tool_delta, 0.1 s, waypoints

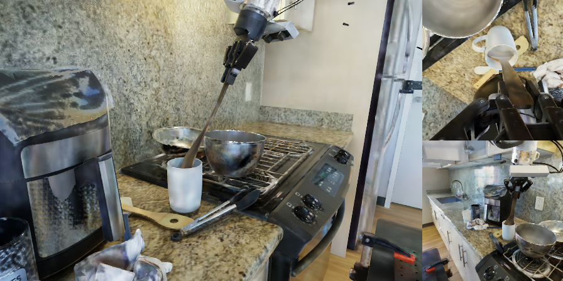R 44 26 711, -37 92 -13, 33 0 -95, 27. Camera 360, 0 25 97, 100 -1 0

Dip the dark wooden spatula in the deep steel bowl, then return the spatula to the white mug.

R485507418499502504473
